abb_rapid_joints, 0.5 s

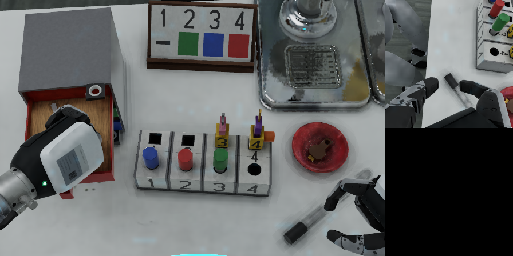R joints 46 -67 -13 -9 -2 -33 -1, 219 -184 132, 4 70 -71, 99 5 11, 28, tips 11 111 169, 7 159 176, -1 112 105, -22 117 102, -41 128 102. L joints 106 128 51 -4 64 39 33, 356 224 130, 62 32 -72, 45 -89 -1, 27, tips 13 112 162, 20 160 176, 17 111 102, 38 117 97, 57 126 94. Camera -18 -4 843, 48 3 -88, 2 -100 -3
T_ROB_R: MoveAbsJ [45.8,-67.3,-12.7,-9.1,-2.4,-32.8,-1.1], vmax, fine, tool0;
T_ROB_R: g_MoveTo 28.0;
T_ROB_R: Set_thumb [11.4,110.5,168.8];
T_ROB_R: Set_index [7.4,159.4,176.2];
T_ROB_R: Set_middle [-1.2,112.1,104.5];
T_ROB_R: Set_ring [-21.9,117.0,101.8];
T_ROB_R: Set_little [-41.1,127.6,102.2];
T_ROB_L: MoveAbsJ [105.7,128.3,50.6,-3.9,64.3,39.0,32.8], vmax, fine, tool0;
T_ROB_L: g_MoveTo 26.5;
T_ROB_L: Set_thumb [13.4,111.9,162.2];
T_ROB_L: Set_index [19.8,160.4,175.7];
T_ROB_L: Set_middle [17.0,111.5,101.7];
T_ROB_L: Set_ring [37.8,117.2,96.8];
T_ROB_L: Set_little [57.0,125.6,93.5];

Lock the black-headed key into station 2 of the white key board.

T_ROB_R: MoveAbsJ [37.1,-56.6,-3.2,-27.3,-16.7,-17.8,-8.5], vmax, fine, tool0;
T_ROB_R: g_MoveTo 35.3;
T_ROB_R: Set_thumb [11.4,110.8,168.7];
T_ROB_R: Set_index [7.4,159.0,176.1];
T_ROB_R: Set_ring [-21.9,117.0,101.7];
T_ROB_R: Set_little [-41.1,127.6,102.1];
T_ROB_L: MoveAbsJ [101.0,126.4,50.6,-10.3,65.2,35.0,23.7], vmax, fine, tool0;
T_ROB_L: g_MoveTo 0.0;
